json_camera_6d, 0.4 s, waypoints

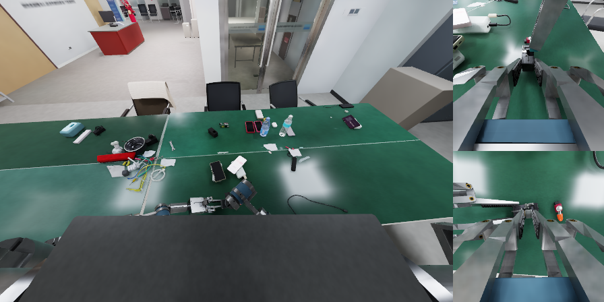R 5 325 791, -5 38 92, 99 -13 10, 16. L -34 341 822, 79 16 59, 29 75 -59, 25. Base. Camera 882, 0 -62 -79
{"right": {"position": [0.005, 0.325, 0.791], "rotation": [-0.156, -0.914, 0.374, 0.987, -0.127, 0.101], "gripper": 0.016}, "left": {"position": [-0.034, 0.341, 0.822], "rotation": [0.539, -0.639, -0.549, 0.285, 0.752, -0.594], "gripper": 0.025}, "base": [0.000, 0.000, 0.000]}

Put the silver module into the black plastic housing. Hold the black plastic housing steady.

{"right": {"position": [0.003, 0.331, 0.802], "rotation": [-0.136, -0.915, 0.381, 0.990, -0.112, 0.085], "gripper": 0.000}, "left": {"position": [-0.034, 0.341, 0.822], "rotation": [0.539, -0.638, -0.550, 0.285, 0.752, -0.594], "gripper": 0.000}, "base": [0.000, 0.000, 0.001]}
